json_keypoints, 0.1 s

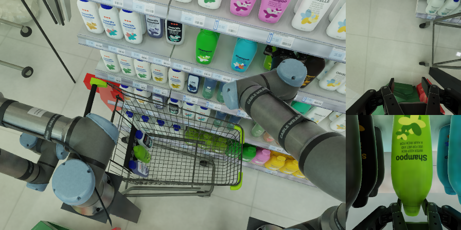R 676 -191 189, 99 0 -11, 0 100 0, 43. L 140 684 -441, 3 1 -100, 16 -99 0, 62. Camera -52 2 1022, 37 11 -92, 29 -96 0
{"right": {"points": [556.9, -191.0, 201.6, 676.2, -222.7, 188.6, 676.2, -159.3, 188.4]}, "left": {"points": [136.0, 683.2, -320.8, 146.6, 643.7, -440.9, 133.5, 724.6, -440.7]}}

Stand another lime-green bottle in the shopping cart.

{"right": {"points": [481.7, -191.4, 205.4, 601.0, -202.9, 192.5, 601.0, -179.8, 192.5]}, "left": {"points": [136.1, 683.2, -320.8, 146.7, 643.7, -440.8, 133.6, 724.6, -440.6]}}
